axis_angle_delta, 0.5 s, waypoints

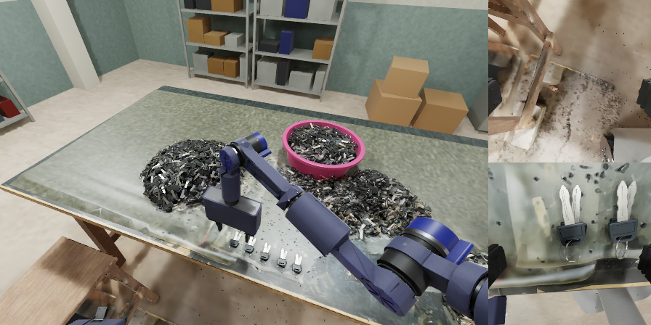R 588 26 65, -1 -1 -100, -41 -91 1, 81. L 444 433 -234, 51 1 -86, 2 -100 0, 82. Base. Camera 217 0 669, 75 -1 -66, 0 -100 1

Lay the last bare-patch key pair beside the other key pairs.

right position: 0.1 0.0 1.2; rotation: 0.36 -0.83 -0.43 0.1; gripper: 8.2
left position: 0.0 0.0 0.0
